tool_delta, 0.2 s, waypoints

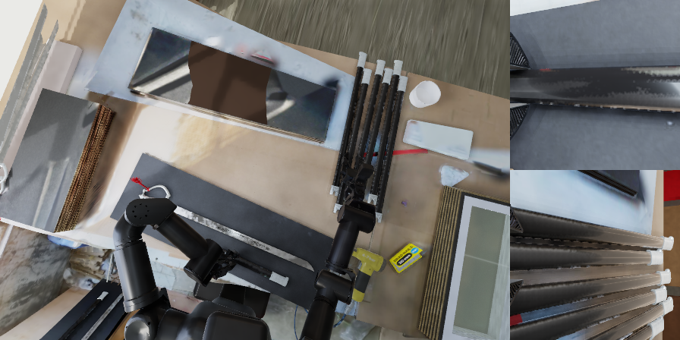R 457 1147 204, 21 56 80, 97 0 -26, 42. L -89 1164 -268, 31 94 -12, 41 -2 91, 31. Camera 1190, 0 99 12, 100 0 0

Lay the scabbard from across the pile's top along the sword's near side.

R497501504500500500492 L502496501501500499515
